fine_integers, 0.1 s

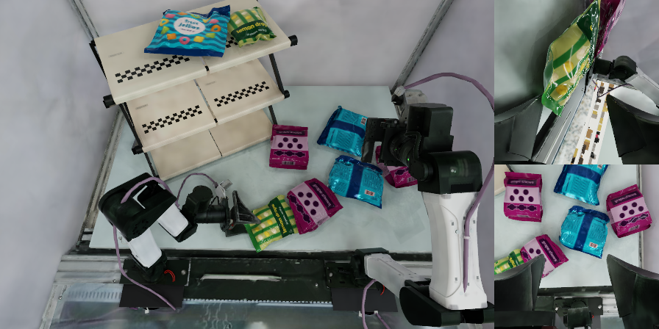R 236 -301 340, 76 -2 -64, -3 -100 0, 83. L 142 19 46, 15 -92 -36, 6 -35 93, 83. Camera -171 6 950, 51 3 -86, 2 -100 -2
23571,-30098,34018,28376,-396,13198,8306,14214,1900,4637,19307,1577,1104,8295

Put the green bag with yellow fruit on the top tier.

23570,-30099,34015,28377,-395,13194,8388,15695,-134,4437,19387,2062,1307,8013
